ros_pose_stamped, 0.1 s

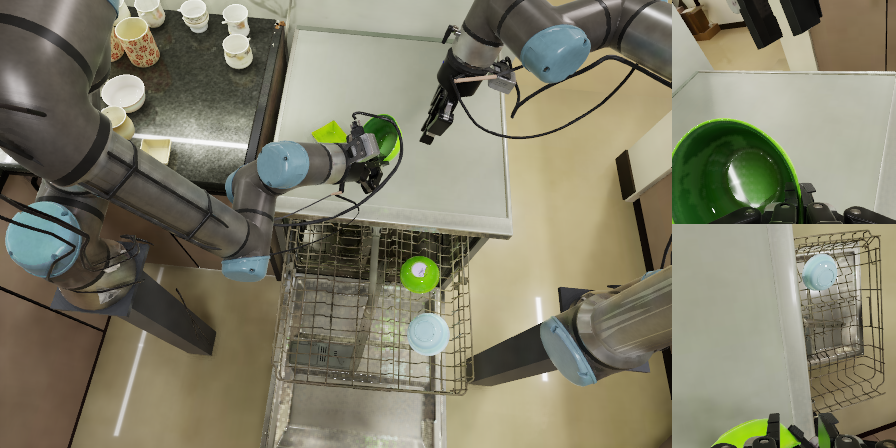R 301 -121 216, -25 22 -94, -95 12 28, 30. L 283 -42 122, 49 -58 -65, -87 -40 -29, 5. Camera -240 19 940, 41 2 -91, 10 -99 2
right_pose: {position: {x: 0.3008, y: -0.1211, z: 0.2163}, orientation: {x: 0.643, y: -0.747, z: -0.168, w: 0.021}}
right_gripper: {position: 0.0297}
left_pose: {position: {x: 0.2827, y: -0.0416, z: 0.1223}, orientation: {x: 0.731, y: -0.539, z: 0.407, w: 0.100}}
left_gripper: {position: 0.0054}

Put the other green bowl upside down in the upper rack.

right_pose: {position: {x: 0.3448, y: -0.0689, z: 0.1981}, orientation: {x: 0.606, y: -0.769, z: -0.202, w: -0.011}}
right_gripper: {position: 0.0299}
left_pose: {position: {x: 0.2322, y: -0.0754, z: 0.1251}, orientation: {x: 0.730, y: -0.519, z: 0.420, w: 0.147}}
left_gripper: {position: 0.0000}
